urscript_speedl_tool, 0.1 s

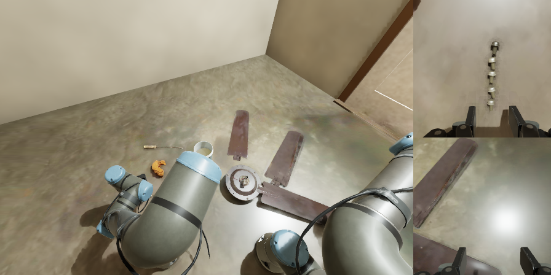R 709 591 292, 2 90 43, 100 0 -4, 64. L -392 909 305, 0 100 0, 47 0 -88, 41. Camera 944, -2 78 63, 100 2 0

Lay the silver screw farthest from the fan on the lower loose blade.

speedl(in_tool([0.000, 0.000, 0.000, 0.00, 0.00, 0.00]), a=5) # right
rq_move(70) # right
speedl(in_tool([0.001, 0.002, 0.044, -0.01, 0.00, 0.09]), a=5) # left
rq_move(185) # left
